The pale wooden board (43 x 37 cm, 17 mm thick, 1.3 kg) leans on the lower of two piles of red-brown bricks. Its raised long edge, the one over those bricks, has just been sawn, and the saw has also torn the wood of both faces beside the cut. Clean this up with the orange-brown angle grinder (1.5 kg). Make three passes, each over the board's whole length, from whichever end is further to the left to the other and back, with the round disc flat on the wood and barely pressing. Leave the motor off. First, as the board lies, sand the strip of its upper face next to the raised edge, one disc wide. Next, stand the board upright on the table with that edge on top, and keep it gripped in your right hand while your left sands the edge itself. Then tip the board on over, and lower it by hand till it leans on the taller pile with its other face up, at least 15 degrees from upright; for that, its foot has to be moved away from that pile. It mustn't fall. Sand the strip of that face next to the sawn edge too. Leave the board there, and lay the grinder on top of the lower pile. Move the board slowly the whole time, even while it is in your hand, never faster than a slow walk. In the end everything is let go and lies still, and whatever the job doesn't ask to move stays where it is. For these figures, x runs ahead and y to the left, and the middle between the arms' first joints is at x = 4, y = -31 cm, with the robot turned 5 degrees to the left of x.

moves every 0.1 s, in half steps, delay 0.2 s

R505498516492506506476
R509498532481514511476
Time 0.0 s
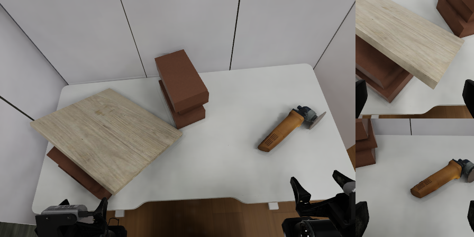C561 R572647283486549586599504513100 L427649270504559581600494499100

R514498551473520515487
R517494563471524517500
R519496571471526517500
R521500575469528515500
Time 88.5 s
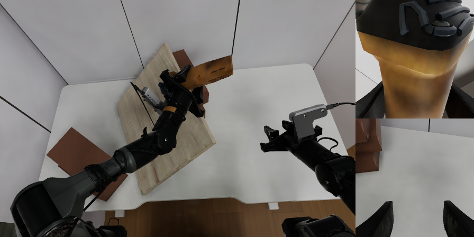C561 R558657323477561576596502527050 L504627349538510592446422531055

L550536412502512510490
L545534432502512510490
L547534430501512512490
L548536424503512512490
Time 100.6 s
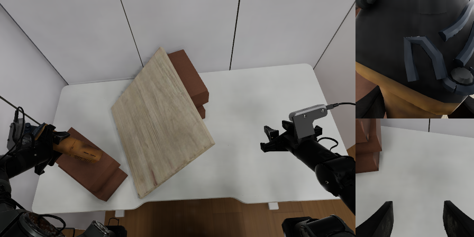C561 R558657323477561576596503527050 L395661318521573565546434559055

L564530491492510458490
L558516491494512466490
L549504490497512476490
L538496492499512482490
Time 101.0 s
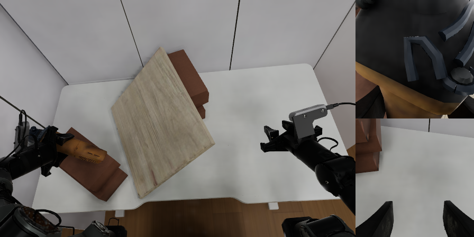C561 R558657323477561576596503527050 L398666318528572563538431562055

L530494493499510488490
L524496495498508490490
L514498497498506494490
L506500496
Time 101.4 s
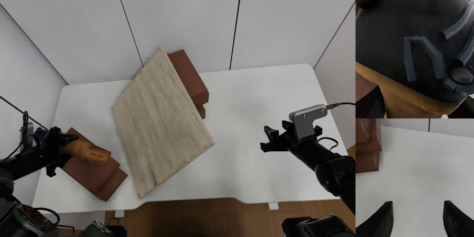C561 R558657323477561576596503527050 L402666318535570562535429561055

hold
hold
hold
hold
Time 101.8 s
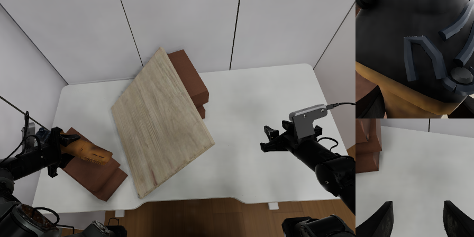C561 R558657323477561576596503527050 L403666317538570561534428561055

L500512498
L502524498
L504536496
L504544494498500502490
L502532496
L500530494496500500490
L502526494
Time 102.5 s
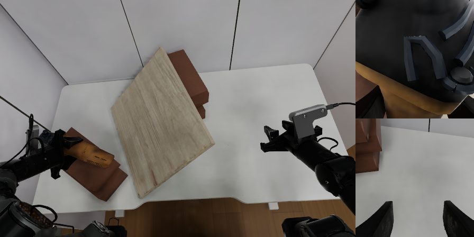C561 R558657323477561576596503527050 L404670316538570560535429561055

L502528492496500500490
L504522492
L504520492
L504524490
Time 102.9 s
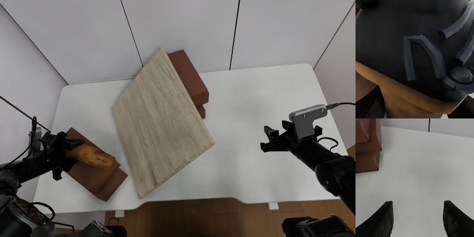C561 R558657323477561576596503527050 L403673316538571559535430562055

L507530488496502500490
L507534488494502500490
L507536488494502500490
L507534488494502502490
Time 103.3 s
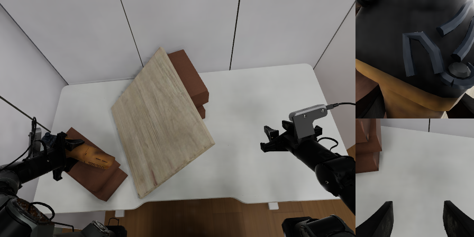C561 R558657323477561576596503527050 L403673316538571560534429562055

L507534488492502502490
L507534488492502500490
L507534488492502500490
L507534488492502502490
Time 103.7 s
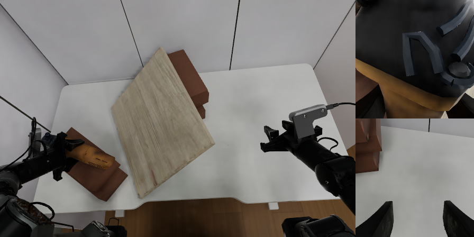C561 R558657323477561576596503527050 L403673316538570560534429561055

L507534488492502502490
L507534488492502500490
L507534488492502500490
L509536468486504497520
L512536449480504493520
L503514438482502493518
L491492428482502495500
L485472433484496501500
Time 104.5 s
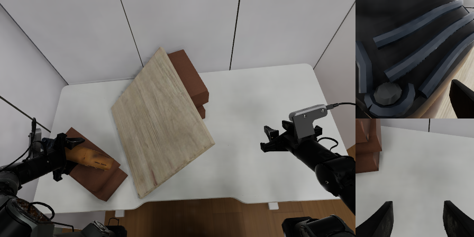C561 R558657323477561576596503527050 L403673315539570560534429561073

L479468437486490509500
L476462449487484515500
L474462457489480520500
L474462461491476522500
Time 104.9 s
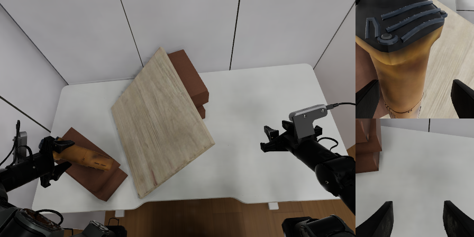C561 R558657323477561576596503527050 L400663309534571562535429562074

L472462463493474524500
L472462461491472524500
L470464459489472524500
L476492463485478513500
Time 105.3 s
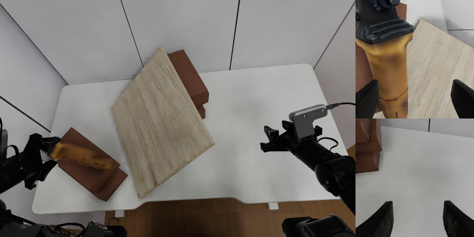C561 R558657323477561576596503527050 L397651307519571568538431562074

L481518471484484503500
L485538475484490497500
L485542477484492497500
L485542477484494497500
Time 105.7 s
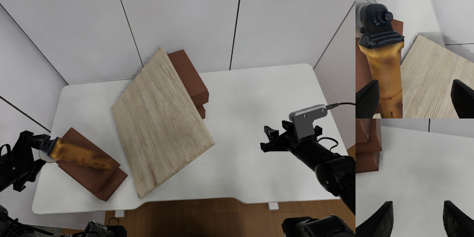C561 R558657323477561576596503527050 L395641304505571570540434564074

L485542479484494497500
L489540481486494495500
L493532488490496496500
L494520494494496498500
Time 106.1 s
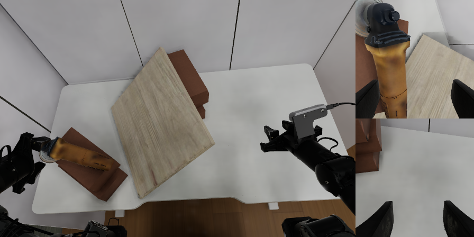C561 R558657323477561576596503527050 L394643303504573568540437566074

L494508498
L494502502
hold
hold
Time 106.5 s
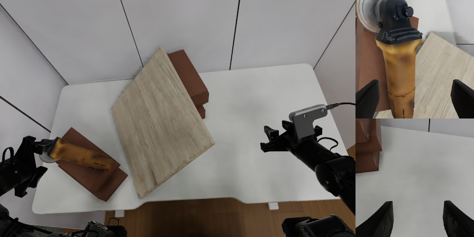C561 R558657323477561576596503527050 L394646301504576565537438570074

hold
hold
hold
hold
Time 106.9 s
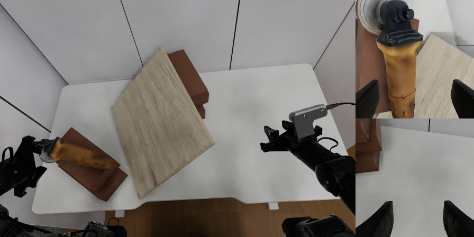C561 R558657323477561576596503527050 L393646301503576565537438570074

hold
hold
hold
hold
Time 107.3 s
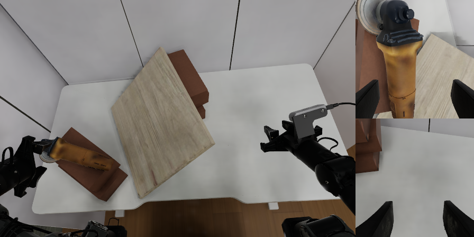C561 R558657323477561576596503527050 L393646301503576565537438570074

hold
hold
hold
hold
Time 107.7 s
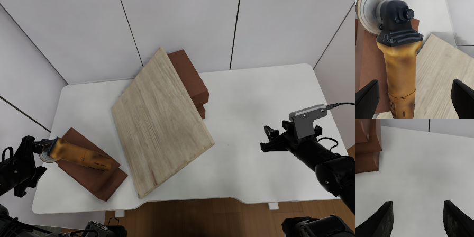C561 R558657323477561576596503527050 L393646301503576565537438570074

hold
hold
hold
hold
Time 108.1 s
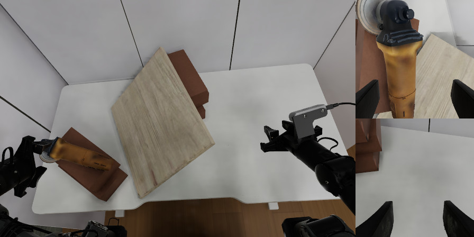C561 R558657323477561576596503527050 L393646301503576565537438570074

done
